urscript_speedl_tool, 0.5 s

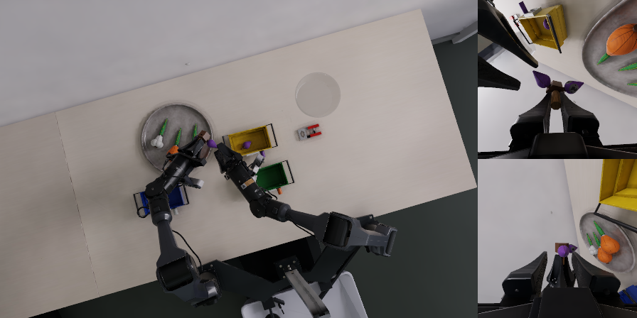R -58 1301 77, -60 17 78, -23 90 -38, 46. L -130 1301 99, 50 45 74, -76 63 14, 15. Camera 1481, 0 100 4, 100 0 0

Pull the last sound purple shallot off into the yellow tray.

speedl(in_tool([-0.002, 0.012, -0.008, 0.04, -0.01, 0.04]), a=5) # right
rq_move(135) # right
speedl(in_tool([0.000, 0.000, 0.000, 0.00, 0.00, 0.00]), a=5) # left
rq_move(255) # left
